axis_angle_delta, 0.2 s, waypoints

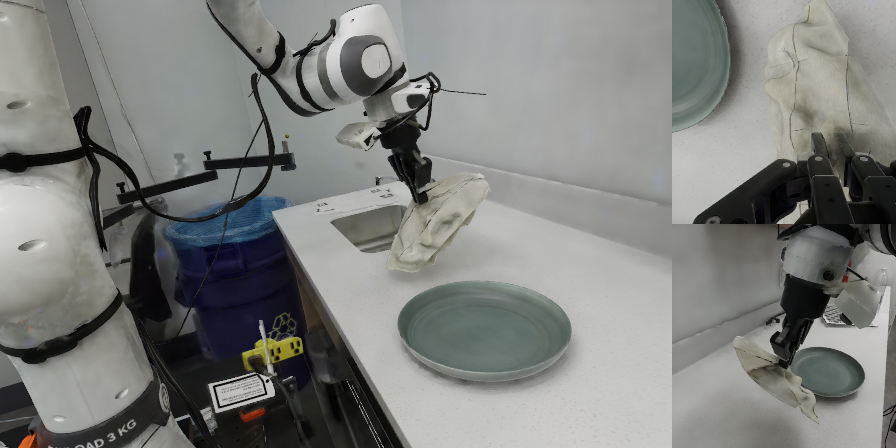R 538 242 181, 22 2 -98, -1 100 1, 12. Camera 187 -449 404, 23 92 -31, 94 -30 -16

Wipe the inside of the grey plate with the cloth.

position: 0.6 3.7 -0.2; rotation: -0.42 0.63 -0.66 1.6; gripper: 0.1
